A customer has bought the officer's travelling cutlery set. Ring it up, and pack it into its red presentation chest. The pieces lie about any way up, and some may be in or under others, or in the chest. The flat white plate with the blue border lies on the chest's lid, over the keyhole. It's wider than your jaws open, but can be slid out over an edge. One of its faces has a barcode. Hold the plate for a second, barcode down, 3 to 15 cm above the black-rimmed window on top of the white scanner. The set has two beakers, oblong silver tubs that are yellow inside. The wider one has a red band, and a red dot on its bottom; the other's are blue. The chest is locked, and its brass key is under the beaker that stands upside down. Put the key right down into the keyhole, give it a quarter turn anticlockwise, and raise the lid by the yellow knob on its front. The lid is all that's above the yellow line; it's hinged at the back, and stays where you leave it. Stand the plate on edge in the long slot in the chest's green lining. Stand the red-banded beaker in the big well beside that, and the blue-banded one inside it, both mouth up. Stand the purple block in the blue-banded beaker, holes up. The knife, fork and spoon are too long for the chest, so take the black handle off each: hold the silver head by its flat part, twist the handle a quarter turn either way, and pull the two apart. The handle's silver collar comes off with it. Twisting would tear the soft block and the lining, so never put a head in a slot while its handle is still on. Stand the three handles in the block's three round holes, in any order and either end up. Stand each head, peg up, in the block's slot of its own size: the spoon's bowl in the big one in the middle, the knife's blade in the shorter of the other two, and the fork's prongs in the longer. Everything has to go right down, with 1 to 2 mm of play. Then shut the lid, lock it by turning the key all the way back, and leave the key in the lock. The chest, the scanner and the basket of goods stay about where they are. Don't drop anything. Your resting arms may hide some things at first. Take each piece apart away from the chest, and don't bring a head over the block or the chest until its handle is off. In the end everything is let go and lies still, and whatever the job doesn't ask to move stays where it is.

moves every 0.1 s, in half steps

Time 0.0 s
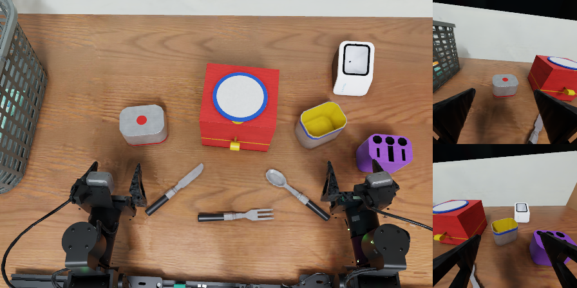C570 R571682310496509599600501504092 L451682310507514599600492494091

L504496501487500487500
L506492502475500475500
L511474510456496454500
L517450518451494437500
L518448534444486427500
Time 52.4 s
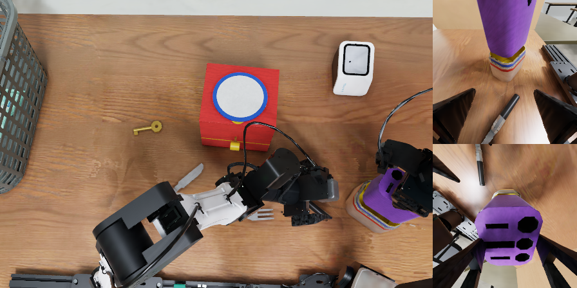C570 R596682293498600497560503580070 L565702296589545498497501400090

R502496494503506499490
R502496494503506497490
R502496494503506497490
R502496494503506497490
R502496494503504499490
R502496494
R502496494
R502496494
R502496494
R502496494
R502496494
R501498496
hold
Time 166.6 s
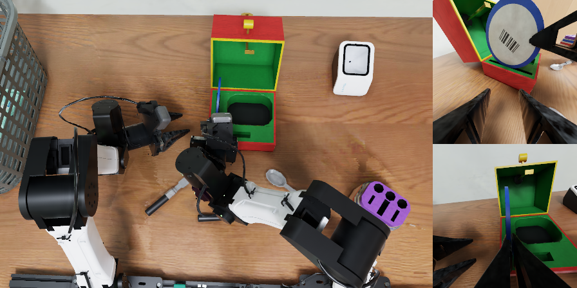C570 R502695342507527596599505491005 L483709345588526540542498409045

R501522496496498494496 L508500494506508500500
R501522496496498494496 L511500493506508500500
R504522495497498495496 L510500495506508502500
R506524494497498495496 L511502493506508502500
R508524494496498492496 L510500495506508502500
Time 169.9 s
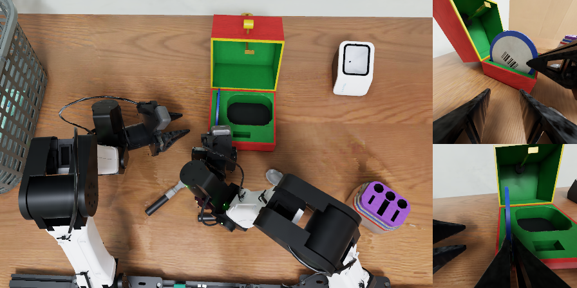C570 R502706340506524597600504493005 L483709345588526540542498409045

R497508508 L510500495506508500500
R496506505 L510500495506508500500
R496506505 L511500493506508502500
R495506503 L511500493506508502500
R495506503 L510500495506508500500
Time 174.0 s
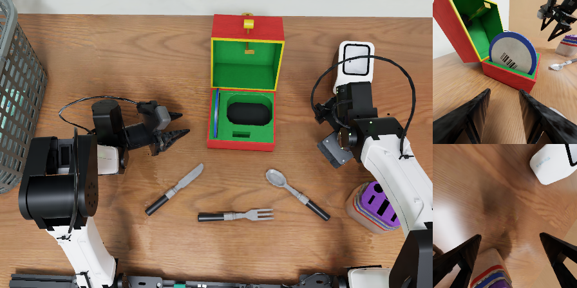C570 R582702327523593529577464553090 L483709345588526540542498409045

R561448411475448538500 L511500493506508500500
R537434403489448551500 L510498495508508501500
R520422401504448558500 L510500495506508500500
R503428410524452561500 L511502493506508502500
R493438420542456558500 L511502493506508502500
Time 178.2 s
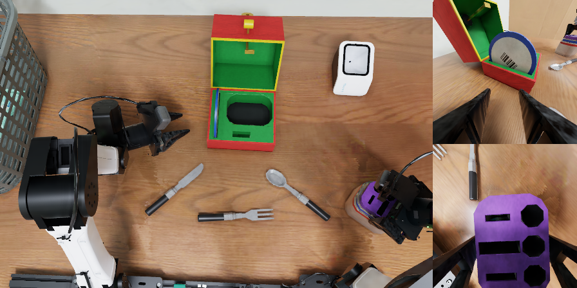C570 R595709291467591526563501577090 L483709345588526540542498409045

R489518501506498502500 L510500495506508502500
R492512499506498502500 L511502493506508502500
R494506498504498499500 L510500495506508500500
R498502499503500499500 L510498495506508500500
L510500495506508500500
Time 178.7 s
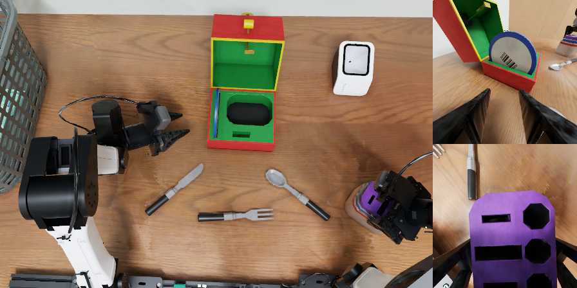C570 R595711291466590526563502577090 L483709345588526540542498409045

L510500495506508500500
L510500495506508500500
L510500495506508502500
L511500493506508502500
L510500495506508500500
L510498495508508501500
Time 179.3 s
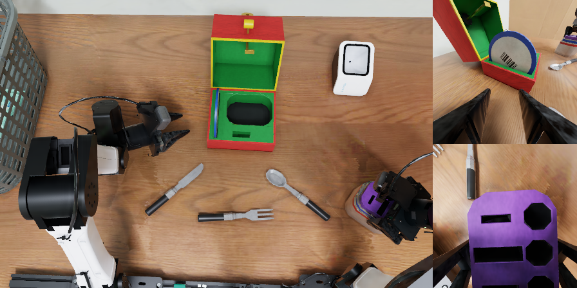C570 R595711291466590526563501577090 L483709345588526540542498409045

R498496499 L510500495506508500500
R498496499 L510500495506508500500
L510500495506508500500
L510500495506508502500
L511500493506508502500
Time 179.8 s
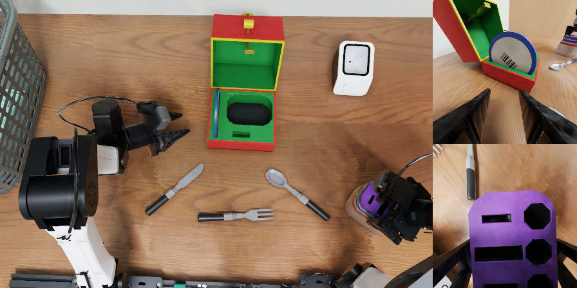C570 R595711290467590527564500577090 L483709345588526540542498409045

L510500495506508500500
L510498495508508501500
L510500495506508500500
L510500495506508500500
L510500495506508500500
L510500495506508502500
L511502493506508502500
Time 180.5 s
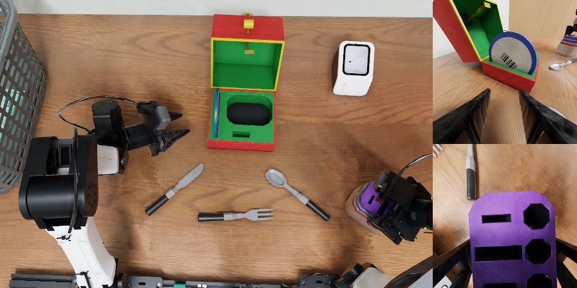C570 R595711291467590527564500577090 L483709345588526540542498409045

L510500495506508500500
L510498495506508500500
L510500495506508500500
L510500495506508500500
L510500495506508500500
L510500495506508502500
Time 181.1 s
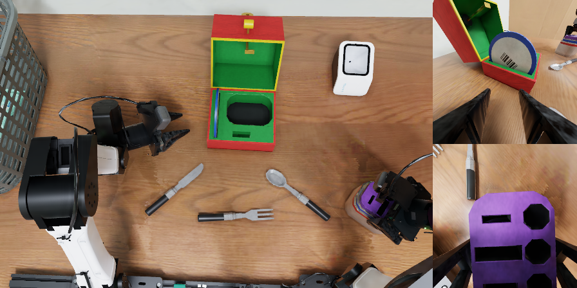C570 R595711291467590527563500577090 L483709345588526540542498409045

R500500500500500500460 L511500493506508502500
R500500500500500500460 L510500495506508500500
R498500499500500500460 L510498495508508501500
R498500499500500500460 L510500495506508500500
R498500499500500500460 L510500495506508500500
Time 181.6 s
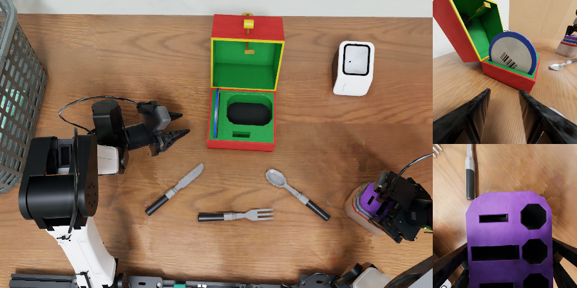C570 R595711291467590528564499577083 L483709345588526540542498409045

R506470506503498497490 L510500495506508500500
R512438515506498494490 L510500495506508502500
R515422518507498492490 L511500493506508502500
R528414530515500486490 L510500495506508500500
R524438529514500490490 L510498495508508501500
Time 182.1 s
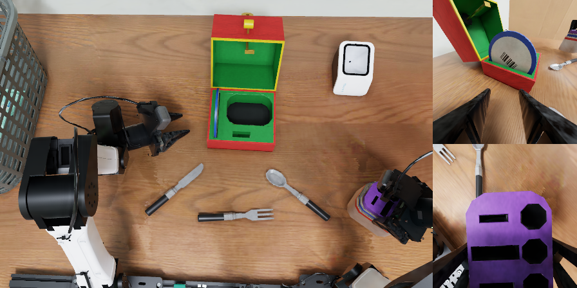C570 R595703289467591525563501578083 L483709345588526540542498409045

R513464519510500495490 L510500495506508500500
R506482515506500500490 L510500495506508500500
R504486512 L510500495506508500500
R503490511504500501490 L510500495506508502500
R503490511 L511502493506508502500
R503488511 L510500495506508500500
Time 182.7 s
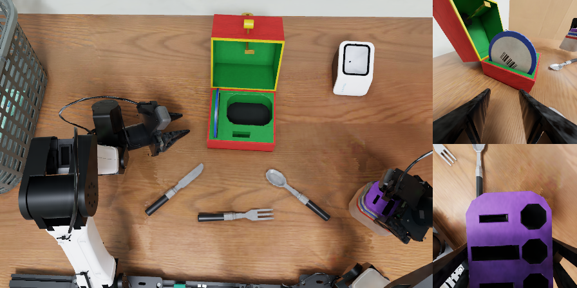C570 R595703289468591525563501578083 L483709345588527540542498409045

R503488511 L510500495506508500500
R503488511 L510500495506508500500
R503488511 L510500495506508500500
R503488511 L510500495506508500500
R503488511 L510500495506508502500
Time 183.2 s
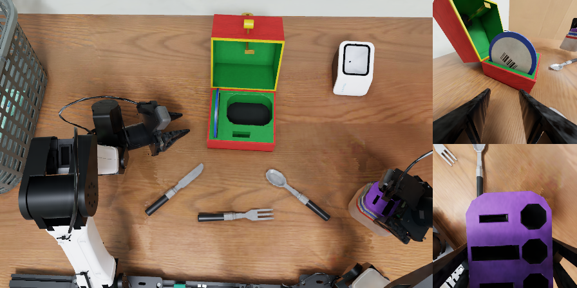C570 R594703289467591525563501578083 L483709345588526540542498409045

R504488512 L511500493506508502500
R506490513 L510500495506508500500
R506488513506500500490 L510498495508508501500
R506488513506500500490 L510500495506508500500
R506488513506500500490 L510500495506508500500
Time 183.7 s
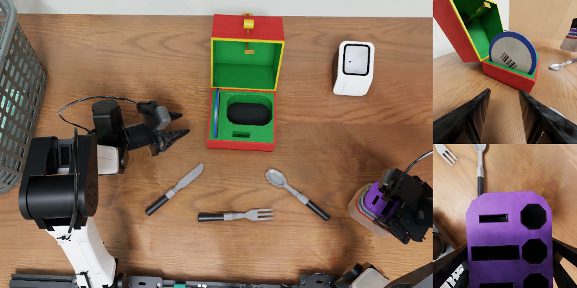C570 R594703289467591525563502578083 L483709345588526540542498409045

R506488513506500500490 L510500495506508502500
R506488513506500500490 L510500495506508502500
R506488513506500500490 L510500495506508500500
R506490513 L510498495508508501500
R504494508 L510498495508508501500
R501496503 L510500495506508500500
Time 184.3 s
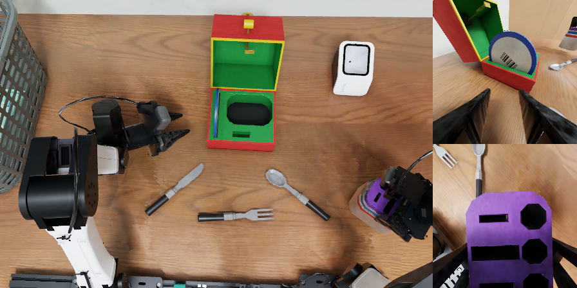C570 R595702290466590527563500578083 L483709345588526540542498409045

L510500495506508500500
L510500495506508502500
L511500493506508502500
L510500495506508500500
L510498495508508501500
L510500495506508500500
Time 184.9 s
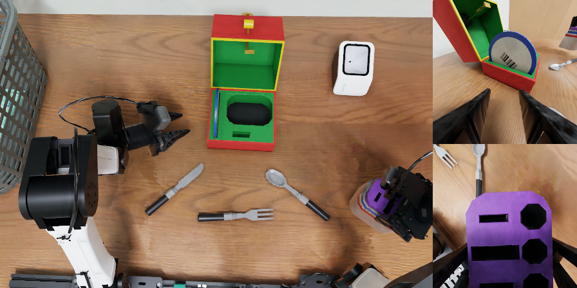C570 R595701290466590527563500578083 L483709345588526540542498409045

L510500495506508500500
L510500495506508500500
R489484520498494499490 L521492482502500507500
R477470537499488497490 L532486467497492514500
R445466564499482497490 L544474451492480523500
R417472578497480501490 L555460449492474529500
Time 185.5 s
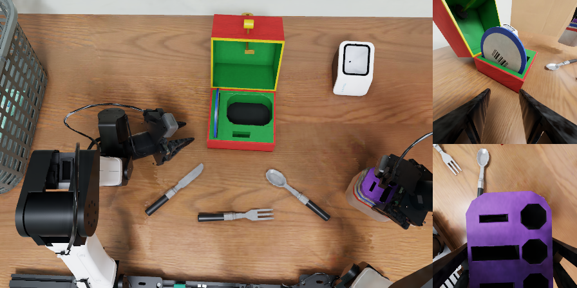C570 R589696297465591524554498584083 L487708337584535543547495412045

R397480586495482503490 L546470458494472530500
R394482591495486503490 L528484472496472526500
R394482597496488501490 L512490496498478518500
R394482597496490501490 L506486513504488512500
R396484598496490499490 L505484516508494507500
